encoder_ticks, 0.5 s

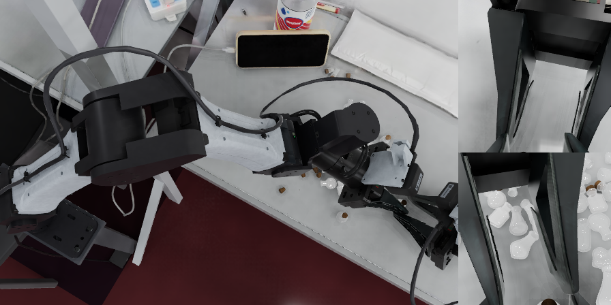R joints -12 108 49 -34 -62 -90, 296 -220 40, 16 87 -46, 98 -21 -6, 37. L joints -50 134 80 28 34 10, 300 -202 56, 4 -93 -36, -99 -8 10, 29. Camera 58 -22 795, 23 13 -96, 49 -87 0
1913,3279,2603,1667,1338,1026,37,1474,3569,2954,2363,2438,2159,29

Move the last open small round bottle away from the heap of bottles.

1924,3241,2615,1675,1334,1063,24,1456,3388,2918,2073,2291,2105,30
